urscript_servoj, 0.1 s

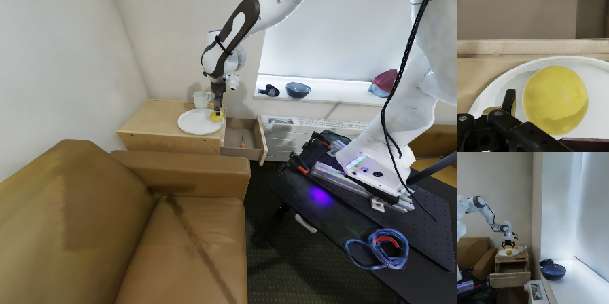R joints 37 46 -24 -97 23 136 -41, 638 179 271, -2 -3 -100, -67 74 -1, 90. Camera 95 635 674, 49 -50 -72, -67 -74 6
servoj([0.6539, 0.8004, -0.4176, -1.6923, 0.3972, 2.3784, -0.7109])
rq_move(0)

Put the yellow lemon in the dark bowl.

servoj([0.6076, 0.8634, -0.3728, -1.6417, 0.4392, 2.4296, -0.7606])
rq_move(1)
